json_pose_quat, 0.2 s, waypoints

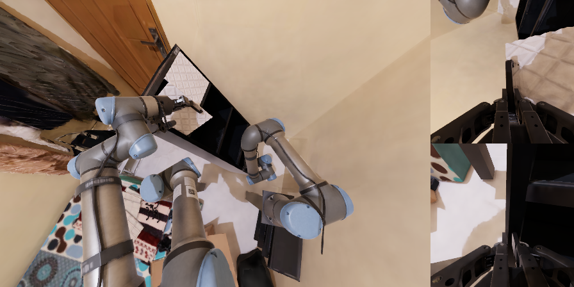R 246 -149 384, -23 48 -85, 97 11 -20, 11. L 396 205 1140, 62 -45 -65, -7 79 -61, 13. Camera 71 -20 1598, 31 15 -94, 18 -98 -10
{"right": {"position": [0.246, -0.149, 0.384], "rotation": [0.257, -0.659, -0.699, -0.101], "gripper": 0.011}, "left": {"position": [0.396, 0.205, 1.140], "rotation": [0.300, -0.136, 0.897, -0.294], "gripper": 0.013}}

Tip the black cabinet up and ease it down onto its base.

{"right": {"position": [0.246, -0.152, 0.384], "rotation": [0.258, -0.659, -0.700, -0.101], "gripper": 0.010}, "left": {"position": [0.399, 0.193, 1.143], "rotation": [0.297, -0.136, 0.900, -0.290], "gripper": 0.000}}
